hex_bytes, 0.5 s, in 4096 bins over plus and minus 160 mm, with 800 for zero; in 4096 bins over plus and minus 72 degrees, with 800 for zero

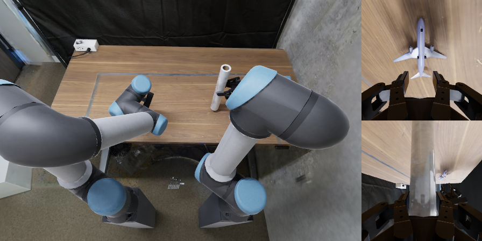R 217 761 621, -87 43 24, -27 -1 -96, 41. L -250 845 585, -39 88 28, -28 18 -94, 40. Camera 941, 2 86 50, 100 -2 0

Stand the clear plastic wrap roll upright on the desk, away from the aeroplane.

8B07FE852800800800FB4800800800800800800867
